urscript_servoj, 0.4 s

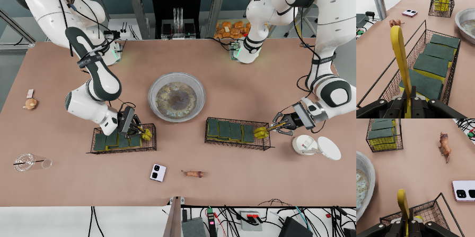R joints 17 25 7 -107 51 144 -93, 626 -173 173, 13 61 -78, 97 -23 -2, 6. L joints -16 25 32 -114 -73 110 132, 618 499 163, 21 -73 -65, -96 -28 1, 8. Camera 829 25 931, -34 -1 -94, 0 100 -1
servoj([0.2921, 0.4364, 0.1173, -1.8591, 0.8895, 2.5072, -1.6185]) # right
rq_move(238) # right
servoj([-0.2846, 0.4406, 0.5569, -1.9920, -1.2773, 1.9184, 2.3076]) # left
rq_move(233) # left

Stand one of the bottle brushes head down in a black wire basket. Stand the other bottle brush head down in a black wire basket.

servoj([0.2707, 0.5021, 0.1524, -1.8451, 0.9635, 2.5661, -1.7161]) # right
rq_move(255) # right
servoj([-0.2537, 0.5286, 0.5280, -1.9527, -1.3342, 1.9210, 2.3564]) # left
rq_move(255) # left
